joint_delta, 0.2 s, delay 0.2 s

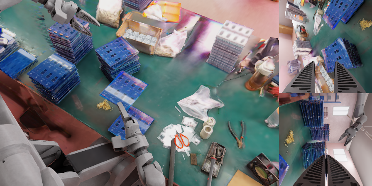R joints -85 -41 -28 -90 -74 48 -27, 404 55 192, 30 95 0, 1 0 100, 4. L joints 106 74 -34 -87 -4 -40 -64, 522 409 348, 58 -46 -67, -63 28 -73, 58. Camera 105 -446 1089, 37 45 -81, 77 -64 0

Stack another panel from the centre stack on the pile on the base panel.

R491458502547500539456496 L503502499501499500503502
